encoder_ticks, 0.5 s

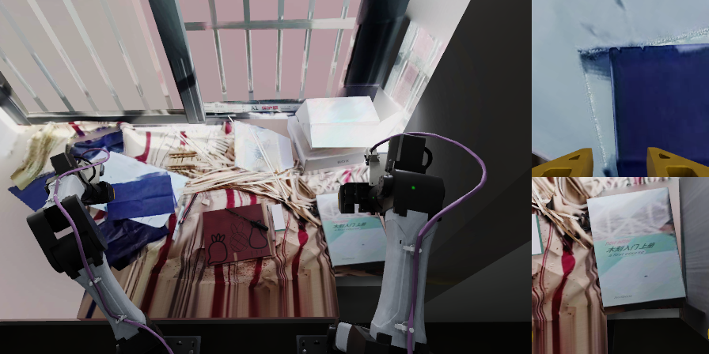R joints -14 76 97 -84 -5 -12, 269 -280 317, 46 -2 -89, -2 -100 2, 93. L joints 32 128 97 -35 10 20, 452 482 44, 43 6 -90, 17 -99 1, 26. Camera -95 -48 942, 57 0 -82, -1 -100 0
1894,2916,3153,1095,1992,1914,93,2415,3505,3148,1648,2165,2280,26

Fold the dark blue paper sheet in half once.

1894,2916,3153,1095,1992,1914,93,2411,3532,3143,1685,2161,2276,25
